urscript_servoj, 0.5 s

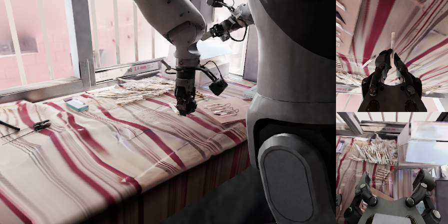R joints -89 -80 94 -127 -76 -3 63, 459 -243 224, 82 13 -56, 14 -99 -3, 121. L joints -4 -75 37 -101 64 -45 -31, 280 61 50, -1 0 -100, -43 90 1, 4. Camera -286 621 397, 69 -60 -40, -65 -76 1
servoj([-1.5547, -1.4012, 1.6346, -2.2159, -1.3270, -0.0493, 1.0952]) # right
rq_move(0) # right
servoj([-0.0656, -1.3153, 0.6449, -1.7599, 1.1215, -0.7785, -0.5418]) # left
rq_move(247) # left

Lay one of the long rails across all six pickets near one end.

servoj([-0.1208, -1.6291, 0.6888, -1.5677, 1.3464, -0.8326, -0.2113]) # left
rq_move(255) # left
